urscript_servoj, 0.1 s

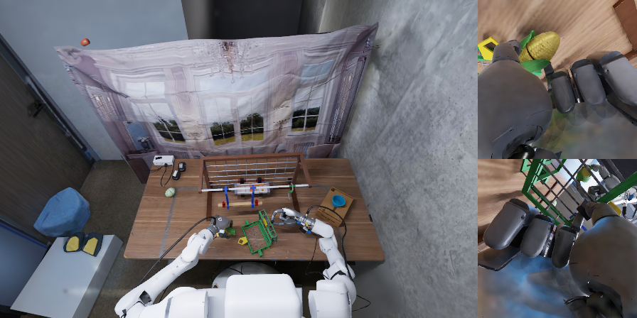R joints -36 -34 -38 -41 40 67 59, 446 -120 144, -36 88 -31, -92 -38 -2, 8, tips -44 -158 227, -45 -173 229, -17 -147 130, 6 -146 128, 25 -145 122. L joints 65 60 27 -133 44 19 -27, 413 126 88, 0 1 -100, 99 -11 0, 43, tips -82 140 219, -84 196 220, -37 148 124, -17 150 124, 3 154 118. Camera -89 39 1346, 63 2 -77, 0 -100 -3
servoj([-0.6210, -0.5914, -0.6652, -0.7221, 0.6895, 1.1656, 1.0260]) # right
rq_move(233) # right
set_thumb([-0.044, -0.158, 0.227]) # right
set_index([-0.045, -0.173, 0.229]) # right
set_middle([-0.017, -0.147, 0.130]) # right
set_ring([0.006, -0.146, 0.128]) # right
set_little([0.025, -0.145, 0.122]) # right
servoj([1.1257, 1.0494, 0.4648, -2.3268, 0.7699, 0.3334, -0.4685]) # left
rq_move(140) # left
set_thumb([-0.082, 0.140, 0.219]) # left
set_index([-0.084, 0.196, 0.220]) # left
set_middle([-0.037, 0.148, 0.124]) # left
set_ring([-0.017, 0.150, 0.124]) # left
set_little([0.003, 0.154, 0.118]) # left

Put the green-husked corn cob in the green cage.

rq_move(255) # right
set_thumb([-0.044, -0.157, 0.227]) # right
set_index([-0.045, -0.173, 0.228]) # right
servoj([1.0065, 0.9668, 0.5609, -2.2851, 0.8112, 0.2739, -0.5270]) # left
rq_move(255) # left
